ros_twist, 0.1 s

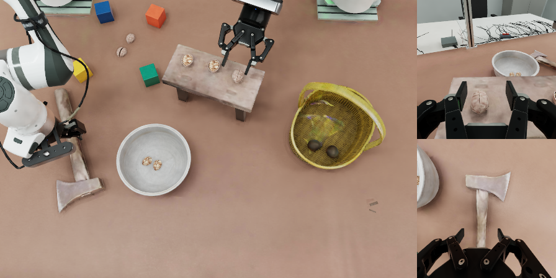R 586 -381 81, -3 -2 -100, 40 -92 1, 88. L 421 99 246, 88 -34 -35, -36 -93 1, 60. Camera 873 49 1033, -31 -2 -95, -3 100 -1

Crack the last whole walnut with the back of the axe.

right_twist: {linear: {x: -0.004, y: -0.003, z: 0.001}, angular: {x: -0.01, y: 0.01, z: 0.02}}
right_gripper: {position: 0.088}
left_twist: {linear: {x: 0.001, y: 0.008, z: -0.043}, angular: {x: 0.00, y: 0.00, z: 0.00}}
left_gripper: {position: 0.060}
